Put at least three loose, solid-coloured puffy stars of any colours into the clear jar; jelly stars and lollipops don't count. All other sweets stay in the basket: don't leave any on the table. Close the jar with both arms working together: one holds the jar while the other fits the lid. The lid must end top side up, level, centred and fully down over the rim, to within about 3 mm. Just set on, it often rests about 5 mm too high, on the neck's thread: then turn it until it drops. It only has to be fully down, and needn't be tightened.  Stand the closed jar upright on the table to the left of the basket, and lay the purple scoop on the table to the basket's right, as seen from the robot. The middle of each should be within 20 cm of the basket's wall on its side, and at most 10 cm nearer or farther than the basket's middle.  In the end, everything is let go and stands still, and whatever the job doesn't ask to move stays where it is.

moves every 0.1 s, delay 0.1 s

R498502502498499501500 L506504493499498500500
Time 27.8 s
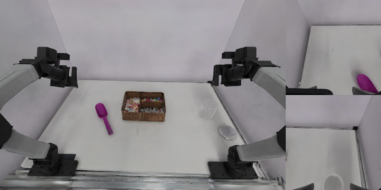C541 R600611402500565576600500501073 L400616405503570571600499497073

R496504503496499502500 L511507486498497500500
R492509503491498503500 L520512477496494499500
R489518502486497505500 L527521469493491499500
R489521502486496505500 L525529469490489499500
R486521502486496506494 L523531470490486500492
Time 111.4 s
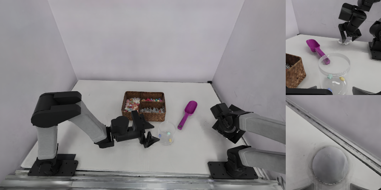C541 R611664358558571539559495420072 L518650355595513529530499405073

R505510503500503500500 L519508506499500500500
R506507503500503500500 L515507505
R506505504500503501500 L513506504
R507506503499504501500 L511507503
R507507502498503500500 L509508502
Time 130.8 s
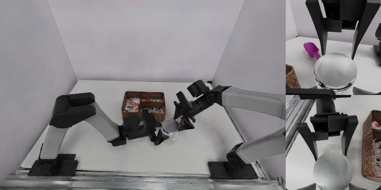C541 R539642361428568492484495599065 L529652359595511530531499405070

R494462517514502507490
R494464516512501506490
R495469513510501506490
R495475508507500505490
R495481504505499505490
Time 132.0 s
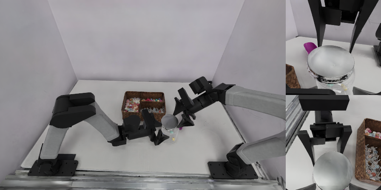C541 R538637362425565495484489598065 L529652359595511530531499405070

R495489500501499504490
R495490501502499504490
R496490501502499503490
R496490500501499503490
R496491500501499503490
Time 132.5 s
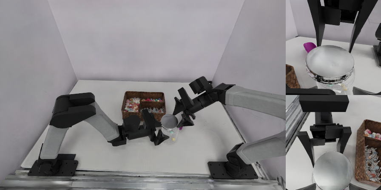C541 R537636362424565495484489598065 L529652359595511530531499405070

R497491500501499503490
R497491500501499503490
R496491500501499503490
R496491500501499503490
R497491500501499503490
R497491500501499503490
R497491500501499503490
R499496502498497503490
R502501504496496503490
R507502506493491506490
R510496511494488511490
R508489515496484517490
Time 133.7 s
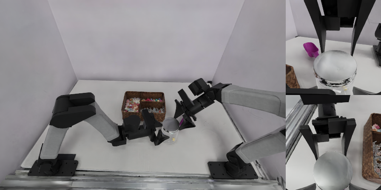C541 R541641361425564485481502598064 L529652359595511530530499405070

R505486517499481521490
R500489517503483520490
R495492518508486519490
R491493511511490514490
R490495506510494510490
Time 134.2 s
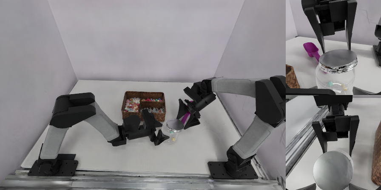C541 R544643362421549463464512593064 L529652359595511530530499405070

R491496502507496506490
R494498498504498504490
R496499496502498503490
R496499496502499502490
R495498497503499502490
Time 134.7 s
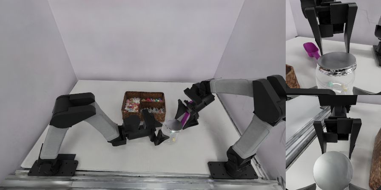C541 R543643362420547463461506592064 L529652359595511530530499405070

R495496500503499502490
R498493502503500501490
R499492504504500501490
R499492504504500501490
R499492504503500501490
R499492504503500501490
R499492504504500501490
R498492504504500501490
R499492504504500501490
R499492504503500501490
R499492504503500501490
R499492504504500501490
R499492504504500501490
R499492504504500501490
R499492504504500501490
R499492504504500501490
R498490504504500503490
R496489504505499504490
R495488504505498506490
R493487504506498507490
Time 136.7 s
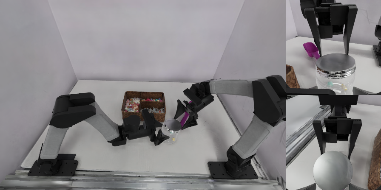C541 R542644363420547463460503592064 L529652359595511530530499405070

R491488503506497507490
R491489501505498505490
R492492501505497503490
R494494501505498500490
R496495502504498500490
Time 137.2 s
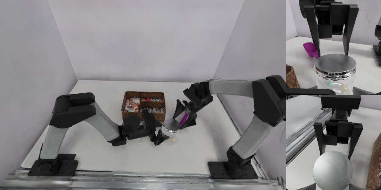C541 R540643363419546463458499591064 L529652359595511530530499405070

R497496503504499499490
R498498502502499500490
R499500500501499499490
R500501500500500500490
hold
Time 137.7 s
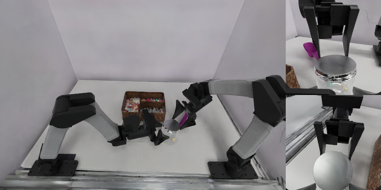C541 R540644363420547462457499590064 L529652359595511530530499405070

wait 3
R500500498501500499490
R500500496501500498490
R500501494502501494490
R501503492503502491490
R501503492502503489490
R501503493501503488490
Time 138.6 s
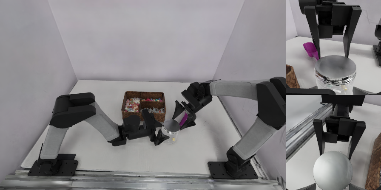C541 R540644362422552466458497591064 L529652359595511530530499405070

R501503494500503490490
R501504495500502491490
R501504496501501493490
R501504497502500493490
R501505497502500493490
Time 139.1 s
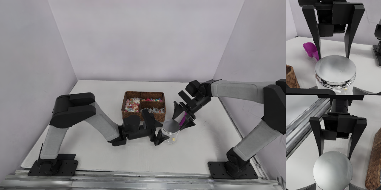C541 R540644362426560469461499592064 L529652359595511530530499405070

R502506497502500493490
R503508496501502494490
R504509495500504495490
R504509494499505496490
R505509494499506496490
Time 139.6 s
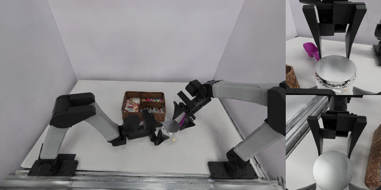C541 R540644362427562473464498593064 L529652359595511530530499405070

R505509494499507496490
R505509494498507496490
R506509494498508496490
R506509494498508496490
R506509494498508495490
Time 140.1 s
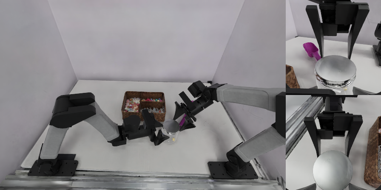C541 R540644361424561480472497596064 L529652359595511530530499405070

R506509494497508495490
R506510494497509495490
R506510493497509495490
R506510494497508495490
R506510494497507495490
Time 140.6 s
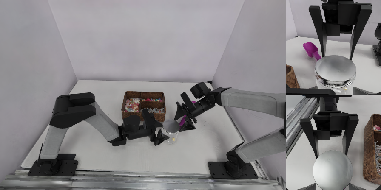C541 R541644361422561487481497598064 L529652359595511530530499405070

R505508497497505495490
R503507500498503495490
R503506501498502496504
R503506501499502496500
R503506501499502496500
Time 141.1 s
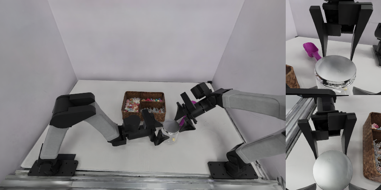C541 R541644361422561489484498599063 L529652359595511530530499405070

R503506501499502496490
R503506501499502496490
R503506501499502496504
R503505501499501496500
R502505501499501497500
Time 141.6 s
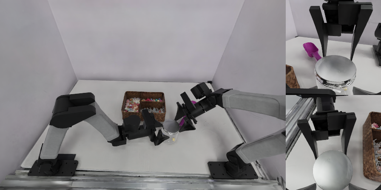C541 R541644361422561489484498599063 L529652359595511530530499405070

R502505501499501497490
R502505501499501497490
R502505501499501497504
R502505501499501497500
R502505501500501497500
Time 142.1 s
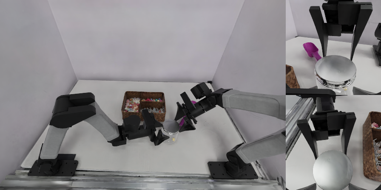C541 R541644361422561489485498599063 L529652359595511530530499405070

R502505501500501497500
R501504501500500497500
R499503500
R500505501500499495500
R501507501500499492500
R503508498500501493500
R504510495500503494500
R505510494500503495500
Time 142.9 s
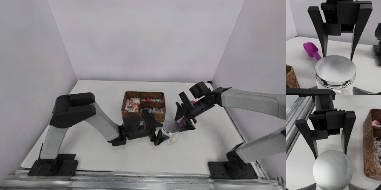C541 R541645361424565489486500599063 L529652359595511530530499405070

R505510493500504496500
R504510493500505497500
R503510493499507497500
R503510493498507498500
R502510493497508498500
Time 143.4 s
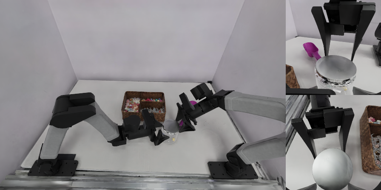C541 R541645360425566496493497600062 L529652359595511530530499405070

R502510493497508498500
R502510493497507498500
R502510494497505498500
R501508497497503498500
R499506499497502498500
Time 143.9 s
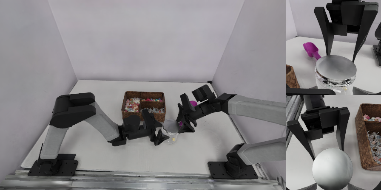C541 R542645359425566502501498600062 L529652359595511530530499405070

R499505501
R498505501
R498505501
R498504501
R498504501
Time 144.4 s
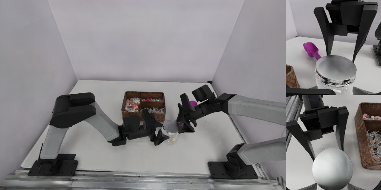C541 R542645359425566503503499600061 L529652359595511530530499405070

R498504501
R498504501
R498504501
R498504501
R498504501
R498504501
R498504501
R498504501
R498504501
R499502501
R499501501499499497500
R499501501498499495500
R499502501497499493500
R499503502497499492500
R500503502497499492500
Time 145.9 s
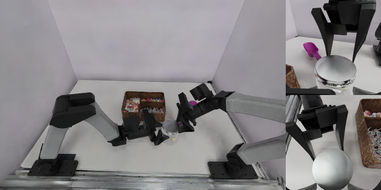C541 R542645359428570501503502600061 L529652359595511530530499405070

R499503501497501493500
R499504500498503494500
R501505497499505496500
R503507494499507498500
R503506494499508499500
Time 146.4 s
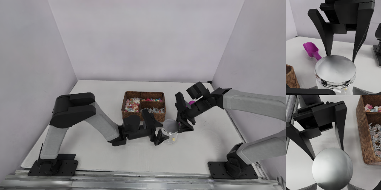C541 R542645359433574501506504600061 L529652359595511530530499405070

R502506494498508499500
R502506494498509499500
R502507495498509499500
R502507495498509499500
R501507495497509499500
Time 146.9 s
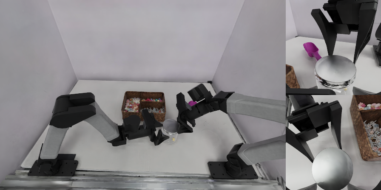C541 R542645358434574508516503599061 L529652359595511530530499405070

R502507495497509499500
R502507495497509499500
R502507495498509499500
R502507495498509499500
R502507495498509499500
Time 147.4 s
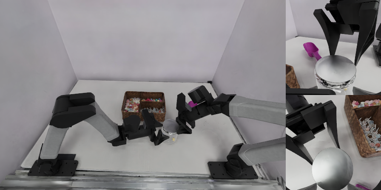C541 R542645357435574515526503597061 L529652359595511530530499405070

R502507495497509499500
R502507495497509499500
R502507495498509500500
R503507496498508500500
R503507496497507500500
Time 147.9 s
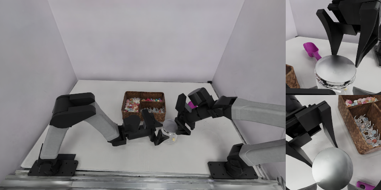C541 R541645357436574521536504593061 L529652359595511530530499405070

R501505498497504499500
R500503500498503499500
R500502501
R500502502
R500502502
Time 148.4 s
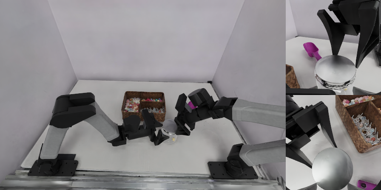C541 R541645356437574523539505592061 L529652359595511530530499405070

R500502502
R500502502
R500502502
R500502502
R500502502
R500502502
R500502502
R500502502
R500502502
R500502502
R500502502
R502506498
R505510495500502500500
R505510494500505500500
R504510494499507499500
R504510494497508498500
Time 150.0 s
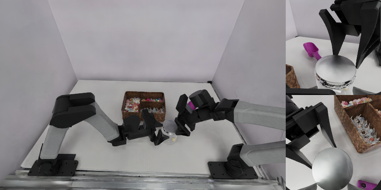C541 R541645356437573526541503591061 L529652359595511530530499405070

R504510494497508498500
R504510494497508499500
R504510494497509499500
R504510494497509499500
R504510494497509498500
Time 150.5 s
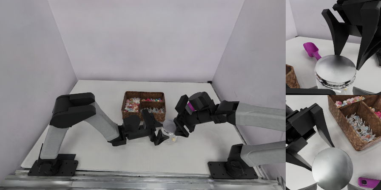C541 R541645355439573532550503586061 L529652359595511530530499405070

R504510494497508498500
R504509495497508498500
R504508495497508499500
R504508495497508499500
R504507496498508499500
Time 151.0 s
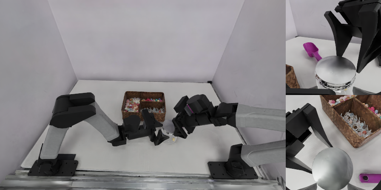C541 R541646354443573538559504580061 L529652359595511530530499405070

R503506496498508498500
R503506497498508498500
R502505498497508498500
R501505498497508498500
R500504498497508498500
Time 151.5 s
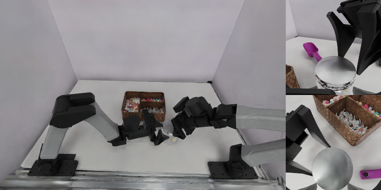C541 R540646354447573543567504575061 L529652359595511530530499405070

R499503499498509498500
R498502499498510499500
R498502499497510500500
R498501499498510500500
R498500499498509500500
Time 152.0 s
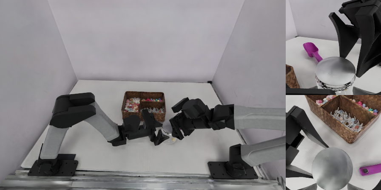C541 R540646353453574548574504567060 L529652359595511530530499405070

R498500499498509500500
R498500499498508500500
R499500499498508500500
R499500499498507500500
R499500500498506500500
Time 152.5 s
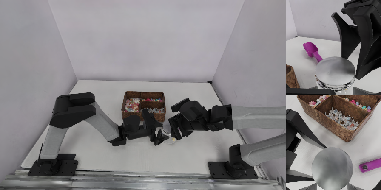C541 R539646353458574552580504559060 L529652359595511530530499405070

R500499500499504500500
R502499501499503501500
R502499501
R502499501
R502499501
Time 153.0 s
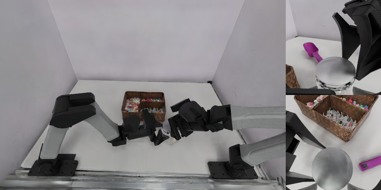C541 R539646352459574554582504557060 L529652359595511530530499405070

R502499501
R502499501
R502499501
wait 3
R500499500
R500499501500499500514
R500499501500499500514
R499499501501499500509
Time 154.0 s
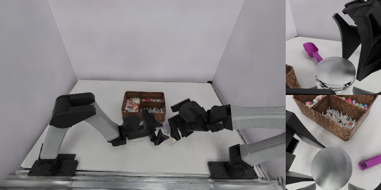C541 R539647352460575553583504556070 L529652359595511530530499405070

R497498501
R497498501
R497498501
R497498501
R497498501
R498494499500499499500
R498491497499499497500
R503480499497499494500
